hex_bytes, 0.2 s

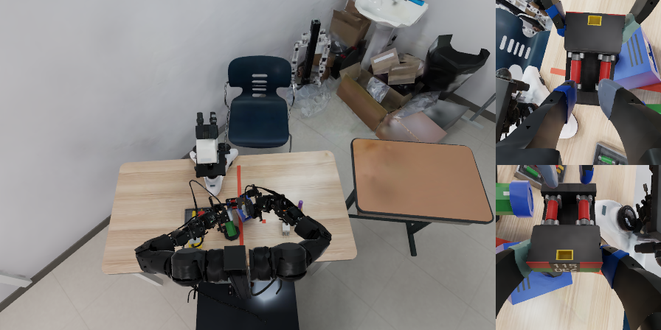R -47 1204 508, -77 58 27, -20 -62 76, 54. L -103 1195 487, 61 46 65, 29 63 -72, 19. Camera 1380, -2 86 50, 100 2 0

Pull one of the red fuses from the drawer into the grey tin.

7F583D83583280F799DF77F7804823800800800D0A
